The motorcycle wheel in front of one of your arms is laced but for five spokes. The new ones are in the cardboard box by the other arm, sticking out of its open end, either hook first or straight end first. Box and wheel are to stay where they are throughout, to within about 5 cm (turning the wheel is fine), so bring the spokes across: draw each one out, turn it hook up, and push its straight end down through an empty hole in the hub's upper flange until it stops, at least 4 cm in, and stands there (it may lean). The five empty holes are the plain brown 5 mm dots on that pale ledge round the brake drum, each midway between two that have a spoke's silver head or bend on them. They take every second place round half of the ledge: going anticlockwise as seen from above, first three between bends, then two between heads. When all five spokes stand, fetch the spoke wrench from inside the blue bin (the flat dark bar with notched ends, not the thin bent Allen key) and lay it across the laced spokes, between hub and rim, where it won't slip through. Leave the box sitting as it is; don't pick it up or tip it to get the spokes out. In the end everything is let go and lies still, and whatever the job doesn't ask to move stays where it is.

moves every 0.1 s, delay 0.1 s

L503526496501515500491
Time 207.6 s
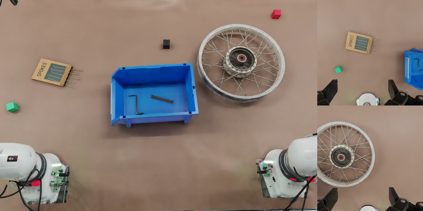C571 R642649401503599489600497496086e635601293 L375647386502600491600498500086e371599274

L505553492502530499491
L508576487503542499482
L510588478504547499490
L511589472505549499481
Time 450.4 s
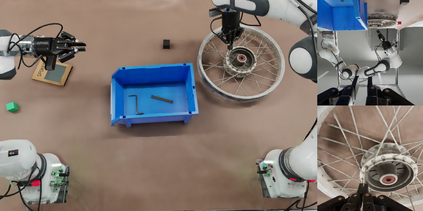C571 R585733402518585451594500535002e615630333 L427693380600501502498500600016e366605297

R497498508
R497498508
R497498509
R497498509
R497498509
R496498510
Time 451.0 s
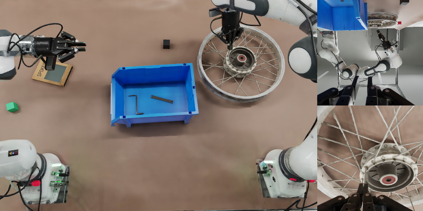C571 R585733402518585450594500535002e614631334 L427693380600501502498500600016e366605297

R496498510
R496499509
R497499509
R497499508
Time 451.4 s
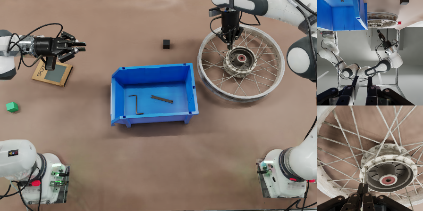C571 R585733402518585450594501535002e614632334 L427693380600501502498500600016e366605297

R500500500500500500498
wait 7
R500501500
R500502500
R500504500
R500506500
R500509499
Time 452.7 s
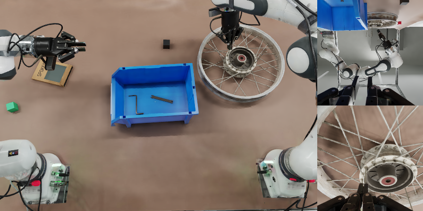C571 R585734403518585450594501535002e614633335 L427693380600501502498500600016e366605297

R500510499
R501510499
R501510499
R501510499
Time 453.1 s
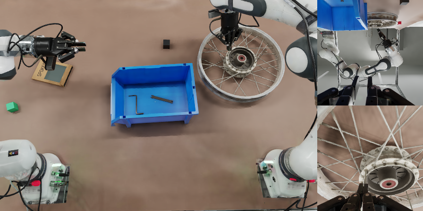C571 R585736403518584450594501535002e614633335 L427693380600501502498500600016e366605297

R501509499
R501510499
R501511498
R501510498
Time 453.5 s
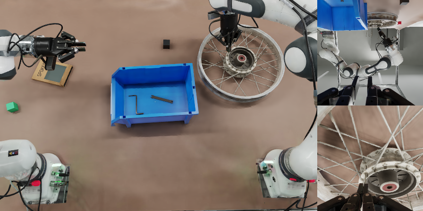C571 R585738403518584449594501535002e614634336 L427693380600501502498500600016e366605297

R501511499
R501511499
R501510499
R501508499
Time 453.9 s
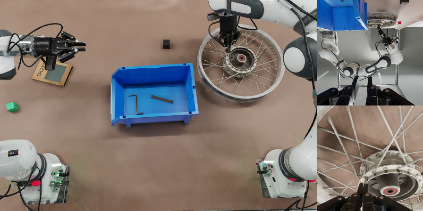C571 R585741403518584449594501535002e614635337 L427693380600501502498500600016e366605297

R501505499
R501503499
R501502499
R501502499
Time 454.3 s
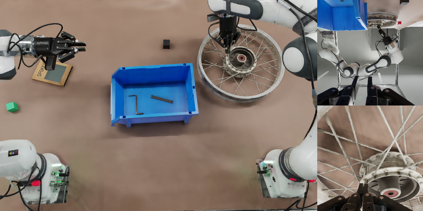C571 R585742403518584449594501535002e614636337 L427693380600501502498500600016e366605297

R501502499
hold
hold
R501498499
